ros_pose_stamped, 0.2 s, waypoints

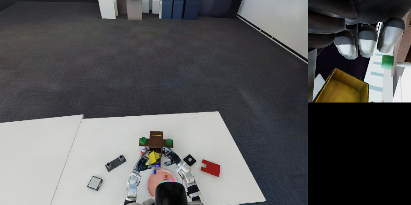R 292 -11 221, -25 95 17, -96 -21 -20, 75, tips -23 -49 125, -21 -146 121, -1 -82 78, 13 -84 73, 29 -89 66. L 284 46 201, 19 -96 20, 96 23 18, 65, tips 14 50 136, 13 132 134, 20 80 82, 32 83 75, 44 86 63. Camera -127 66 1125, 68 -3 -73, -1 -100 3
right_pose: {position: {x: 0.2925, y: -0.0111, z: 0.2212}, orientation: {x: -0.545, y: 0.341, z: 0.555, w: 0.528}}
right_gripper: {position: 0.0749}
right_thumb: {thumb_x: -0.0227, thumb_y: -0.0486, thumb_z: 0.1254}
right_index: {index_x: -0.0214, index_y: -0.1458, index_z: 0.1212}
right_middle: {middle_x: -0.0013, middle_y: -0.0822, middle_z: 0.0777}
right_ring: {ring_x: 0.0131, ring_y: -0.0843, ring_z: 0.0733}
right_little: {little_x: 0.0285, little_y: -0.0885, little_z: 0.0664}
left_pose: {position: {x: 0.2837, y: 0.0462, z: 0.2009}, orientation: {x: 0.446, y: 0.450, z: -0.434, w: 0.641}}
left_gripper: {position: 0.0648}
left_thumb: {thumb_x: 0.0144, thumb_y: 0.0498, thumb_z: 0.1361}
left_index: {index_x: 0.0129, index_y: 0.1316, index_z: 0.1345}
left_middle: {middle_x: 0.0195, middle_y: 0.0801, middle_z: 0.0824}
left_ring: {ring_x: 0.0322, ring_y: 0.0826, ring_z: 0.0745}
left_little: {little_x: 0.0443, little_y: 0.0855, little_z: 0.0631}

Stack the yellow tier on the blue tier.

right_pose: {position: {x: 0.2926, y: -0.0111, z: 0.2221}, orientation: {x: -0.545, y: 0.345, z: 0.554, w: 0.527}}
right_gripper: {position: 0.0763}
right_thumb: {thumb_x: -0.0223, thumb_y: -0.0499, thumb_z: 0.1257}
right_index: {index_x: -0.0210, index_y: -0.1447, index_z: 0.1216}
right_middle: {middle_x: -0.0013, middle_y: -0.0822, middle_z: 0.0778}
left_pose: {position: {x: 0.2841, y: 0.0400, z: 0.2069}, orientation: {x: 0.449, y: 0.429, z: -0.445, w: 0.645}}
left_gripper: {position: 0.0220}
left_thumb: {thumb_x: 0.0144, thumb_y: 0.0497, thumb_z: 0.1361}
